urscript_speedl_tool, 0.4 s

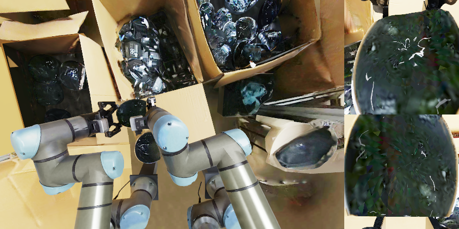R -88 590 -63, -30 95 8, -11 -12 99, 45. L -205 591 -77, 49 86 12, 12 7 -99, 61. Camera 1089, 1 99 -13, 100 -1 0

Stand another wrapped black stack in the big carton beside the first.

speedl(in_tool([0.008, 0.004, 0.003, 0.01, 0.00, -0.03]), a=5) # right
rq_move(123) # right
speedl(in_tool([-0.007, 0.000, -0.004, 0.01, -0.01, -0.03]), a=5) # left
rq_move(79) # left
